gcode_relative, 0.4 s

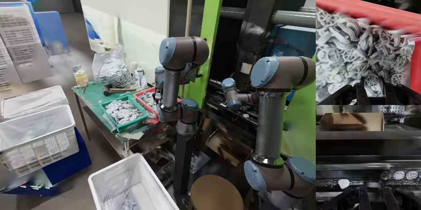R 382 199 82, 55 0 -84, 1 100 1, 29. L 12 618 43, -1 1 -100, 21 -98 -1, 38. Camera -730 -274 823, 52 65 -56, 78 -63 0

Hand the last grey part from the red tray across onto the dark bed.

T1 G91 G1 X5.3 Y-0.1 Z-10.1 A0.0 B0.0 C0.0 S18.1
T2 G91 G1 X0.0 Y0.0 Z-0.3 A0.3 B0.3 C0.0 S18.0
